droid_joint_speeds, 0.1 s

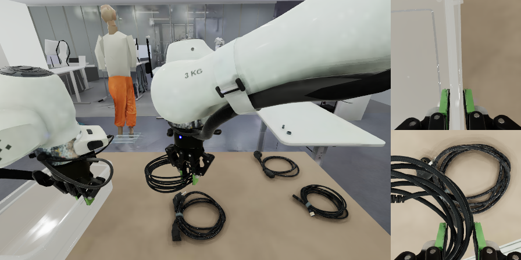R joints 27 6 15 -108 -1 113 71, 430 -14 164, 0 0 -100, -44 -90 0, 27. L joints -19 -29 -6 -151 7 130 -20, 387 265 128, 18 8 -98, -9 -99 -9, 15. Camera 25 -32 507, 90 0 -43, 0 -100 0

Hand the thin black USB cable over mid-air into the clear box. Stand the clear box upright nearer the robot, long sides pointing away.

[0.00, 0.01, 0.00, 0.01, 0.00, -0.01, 0.00, 1.00, 0.07, 0.13, -0.21, -0.08, 0.20, 0.15, -0.26, 1.00]
